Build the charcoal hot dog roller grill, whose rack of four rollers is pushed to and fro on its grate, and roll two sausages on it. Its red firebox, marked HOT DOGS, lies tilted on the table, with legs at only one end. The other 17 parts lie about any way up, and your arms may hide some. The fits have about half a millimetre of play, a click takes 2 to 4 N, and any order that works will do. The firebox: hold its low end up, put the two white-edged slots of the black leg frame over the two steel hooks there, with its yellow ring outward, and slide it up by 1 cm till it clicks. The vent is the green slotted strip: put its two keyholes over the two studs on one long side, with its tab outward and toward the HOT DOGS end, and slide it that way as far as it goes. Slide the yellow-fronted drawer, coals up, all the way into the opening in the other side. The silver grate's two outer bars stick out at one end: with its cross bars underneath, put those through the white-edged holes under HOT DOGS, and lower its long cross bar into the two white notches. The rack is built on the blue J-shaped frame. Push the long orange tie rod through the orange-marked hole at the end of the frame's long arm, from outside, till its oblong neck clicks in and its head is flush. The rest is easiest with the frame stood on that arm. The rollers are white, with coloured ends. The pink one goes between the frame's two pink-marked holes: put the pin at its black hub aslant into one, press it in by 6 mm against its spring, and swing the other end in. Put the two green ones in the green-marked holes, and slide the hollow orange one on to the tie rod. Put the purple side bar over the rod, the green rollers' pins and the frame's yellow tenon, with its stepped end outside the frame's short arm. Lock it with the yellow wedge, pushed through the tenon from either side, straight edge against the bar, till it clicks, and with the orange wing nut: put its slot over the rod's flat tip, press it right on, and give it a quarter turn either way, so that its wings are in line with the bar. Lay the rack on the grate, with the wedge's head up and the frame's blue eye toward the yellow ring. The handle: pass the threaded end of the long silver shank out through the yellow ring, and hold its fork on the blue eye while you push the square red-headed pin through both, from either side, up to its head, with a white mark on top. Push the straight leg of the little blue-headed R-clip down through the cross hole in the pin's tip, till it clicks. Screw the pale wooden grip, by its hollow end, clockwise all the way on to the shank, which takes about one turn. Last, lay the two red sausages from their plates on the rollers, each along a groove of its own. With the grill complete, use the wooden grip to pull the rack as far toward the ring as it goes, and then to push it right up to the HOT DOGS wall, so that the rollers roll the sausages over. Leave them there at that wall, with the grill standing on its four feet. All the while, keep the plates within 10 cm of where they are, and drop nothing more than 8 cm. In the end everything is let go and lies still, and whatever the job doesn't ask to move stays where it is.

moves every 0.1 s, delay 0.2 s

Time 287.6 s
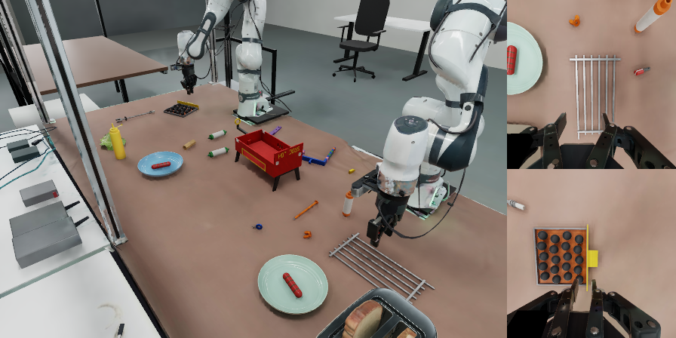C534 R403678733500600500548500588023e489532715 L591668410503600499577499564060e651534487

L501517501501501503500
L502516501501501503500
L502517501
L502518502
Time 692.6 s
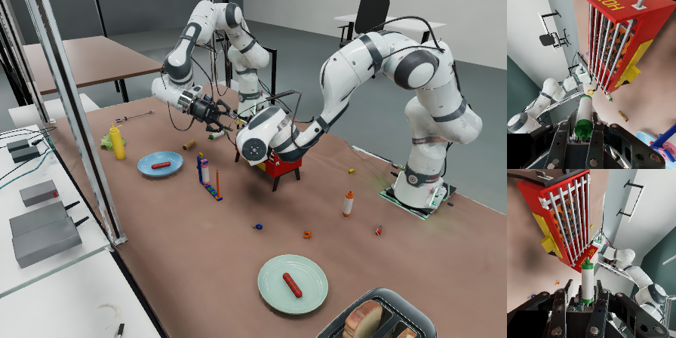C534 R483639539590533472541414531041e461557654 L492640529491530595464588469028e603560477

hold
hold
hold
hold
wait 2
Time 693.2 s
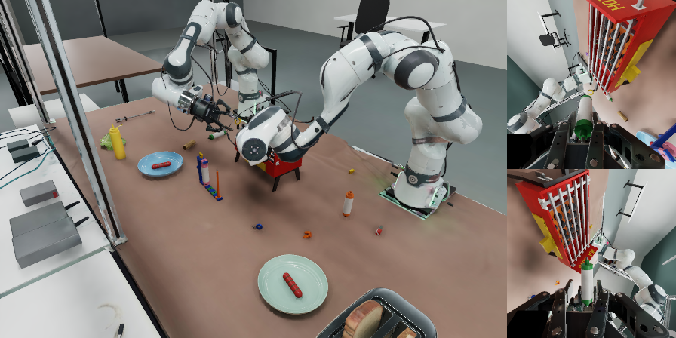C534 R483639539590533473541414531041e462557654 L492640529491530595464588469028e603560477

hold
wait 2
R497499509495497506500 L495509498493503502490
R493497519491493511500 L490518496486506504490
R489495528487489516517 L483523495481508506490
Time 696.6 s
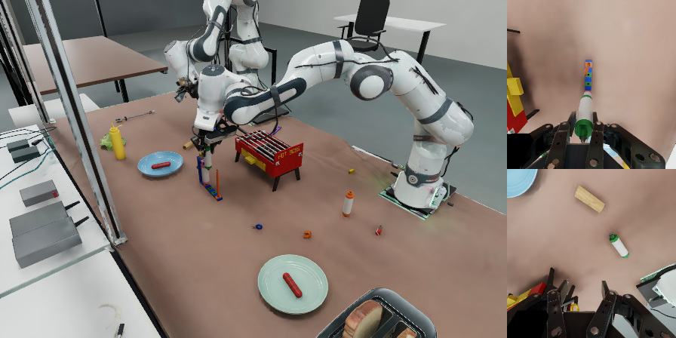C534 R452660606542591507495495600059e481534686 L456659515485596523420502440028e586578499

R486528531493474507500 L501538502498504500490
R488526531493473506500 L503539502498504499490
R489523528494474506500 L504537502498504499490
R491514519494481504500 L504529503498504499490
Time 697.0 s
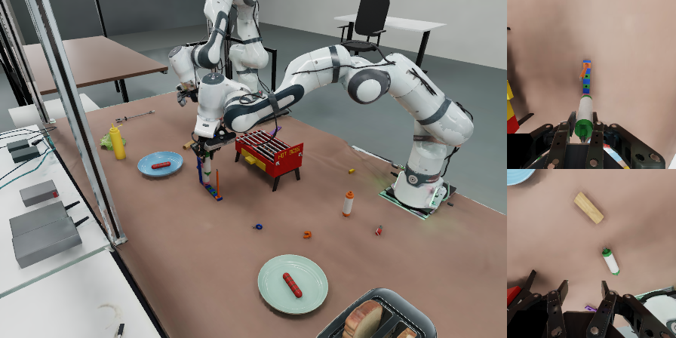C534 R448669614534593511472499596059e481534686 L455666515484596523421501439028e585581499

R492511516495483504500 L504524503498504500490
R492508514495484503500 L504520503498504500490
R492507513496485503500 L505518503498504500490
R493504509496488502500 L505516502499504499490
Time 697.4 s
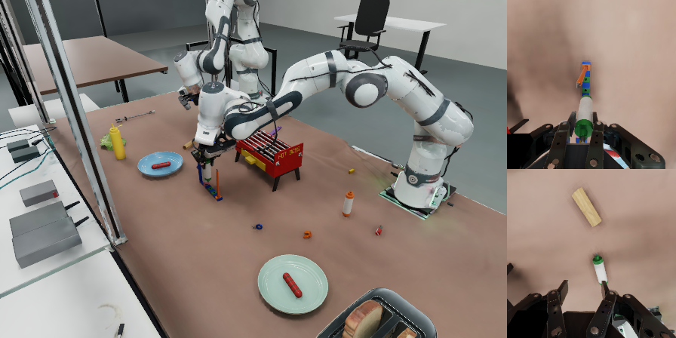C534 R447675621529595514454501589059e482534687 L455673515484596522421501439028e583584500

R493503507496490502500 L506514502499504499490
R492502506496490502500 L505513502499504499490
R492502506497490502500 L505511502499504500490
R493502506497491502500 L505511502499504500490
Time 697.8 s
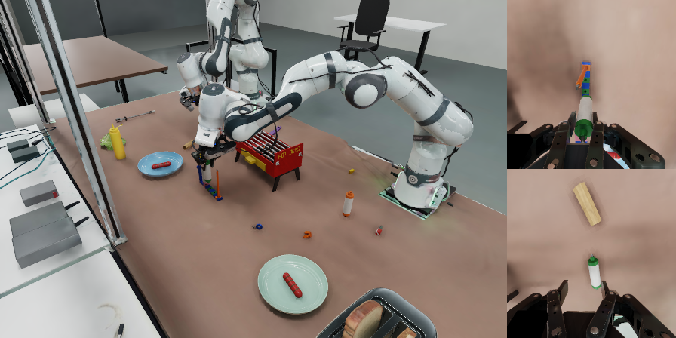C534 R447678625526595515445502583059e482534688 L455674515484596522421501439028e583584500

R493500503497493502500 L505511502499504499490
R493500503497493502500 L506511502499504499490
R493500504497492502500 L506511502499504499490
R493499503497493501500 L506511502499504499490
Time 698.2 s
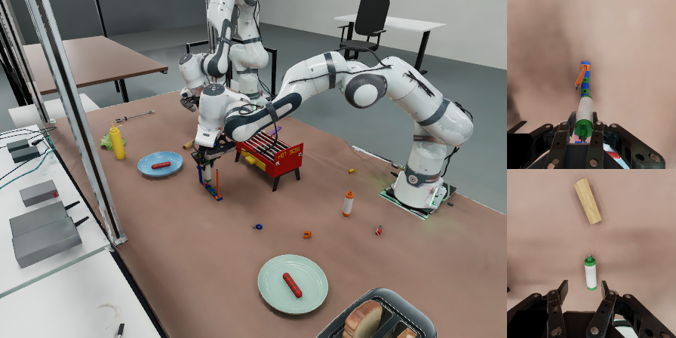C534 R447680627524596516439502579059e482534688 L455674515484596522421501439028e583584500

R493498501497495501500 L506511502499504499490
R493497499497496501500 L506511502499504499490
R492496498498497501500 L505510503499503499490
R493496497498498501500 L503507503
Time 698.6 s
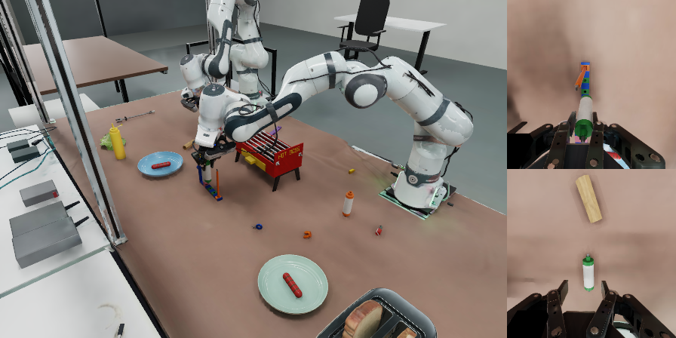C534 R447681629523596516436502577059e483534688 L455675515484596522420501440028e583584500

R493496497498498501500 L501503503
R493496497498498501500 L500500502
R493496497498498501500
R493496497498498501500
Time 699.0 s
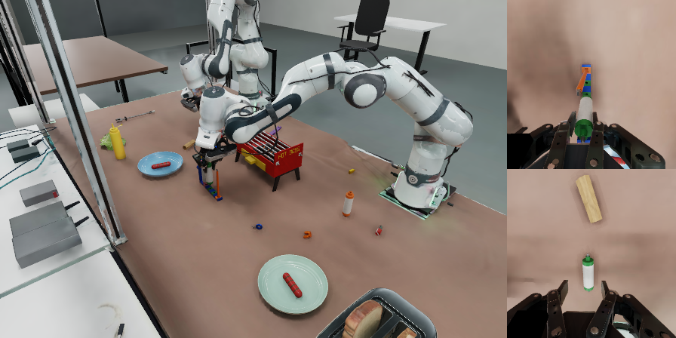C534 R447681629523596516436502576059e483534688 L456677515486597521418501442028e583585500

R493496497498498501500 L500499502
R494496497 L500499502
R496497497 L500499502
R498498497
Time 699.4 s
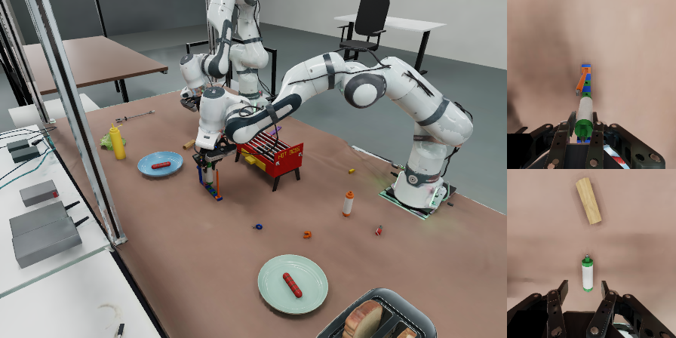C534 R446681629522596516435503576059e483534688 L456677515486597521418501442028e583585500

R500499497
R501500498
R501500498
hold
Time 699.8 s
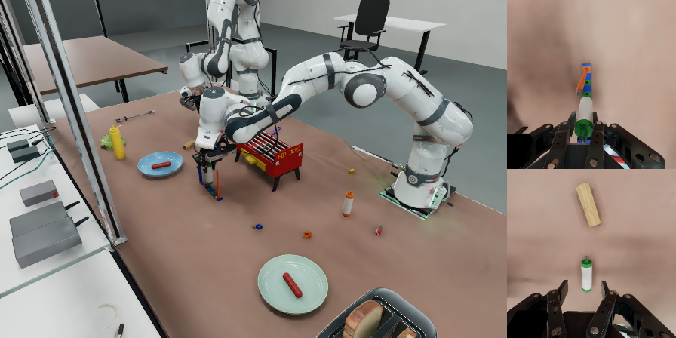C534 R445680629522596515434503575059e483534689 L456677516486597522418501442028e583585501

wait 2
L500502500
L500505500
L500507500
L500510501
L499509501
L499508501
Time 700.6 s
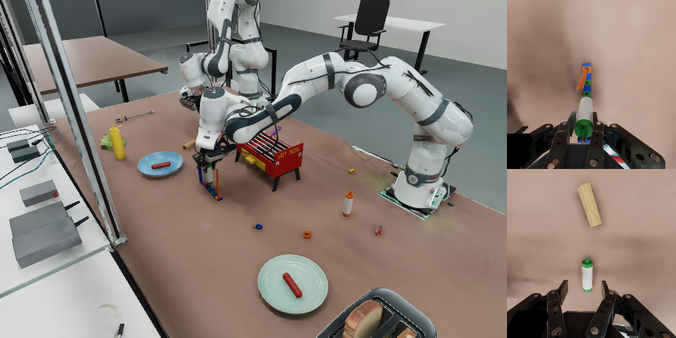C534 R445680628522596515434503575058e483533689 L456677516486597522418501442028e583585501

L499506500
L499504500
L499503500
L499503500
